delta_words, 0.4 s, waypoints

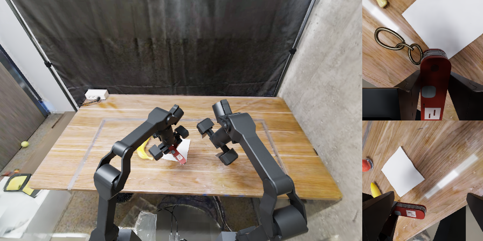R 117 578 416, -22 92 33, 57 40 -72, 86. L -46 661 452, 12 99 8, 75 -14 64, 25. Camera 790, 0 71 70, 100 1 0

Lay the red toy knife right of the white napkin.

R left 36 down 29 away 14 tipaway 17 ccw 23 tipright 7 L right 0 close 25
